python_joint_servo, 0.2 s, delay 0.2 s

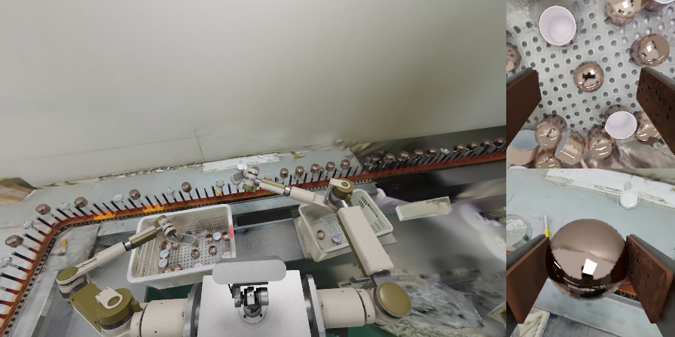R joints -2 95 -59 -121 -59 -131, 714 52 432, 60 27 -75, 40 -91 -1, 52. L joints 26 32 -102 116 -61 144, 432 366 157, 20 -5 -98, -24 -97 0, 73. Camera -104 -18 1379, 67 -1 -74, -5 -100 -3
right.servo_j([-0.034, 1.654, -1.038, -2.113, -1.032, -2.291])
right.gripper.move(0.052)
left.servo_j([0.461, 0.554, -1.778, 2.025, -1.066, 2.518])
left.gripper.move(0.073)

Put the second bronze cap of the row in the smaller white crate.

right.servo_j([0.087, 1.437, -1.293, -2.008, -1.126, -2.239])
right.gripper.move(0.041)
left.servo_j([0.238, 0.471, -1.904, 1.864, -1.222, 2.530])
